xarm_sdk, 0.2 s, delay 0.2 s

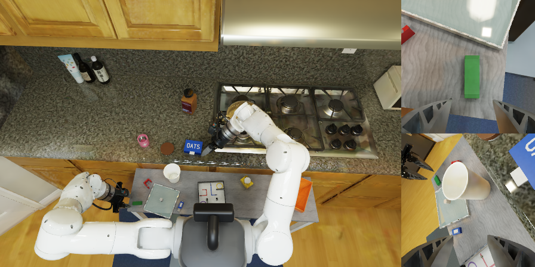R 409 30 129, -32 65 -69, 63 -40 -67, 30. L 208 413 -42, 2 -35 -94, -100 -6 0, 40. Camera -99 27 1172, 51 2 -86, 2 -100 -1
right.set_servo_cartesian([408.9, 29.6, 129.0, -135.7, -16.1, 42.3])
right.set_gripper_position(309)
left.set_servo_cartesian([208.4, 412.5, -42.1, 179.9, -20.2, -86.4])
left.set_gripper_position(402)

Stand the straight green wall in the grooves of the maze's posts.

right.set_gripper_position(301)
left.set_servo_cartesian([207.5, 407.2, -54.8, 179.7, -20.2, -86.4])
left.set_gripper_position(390)
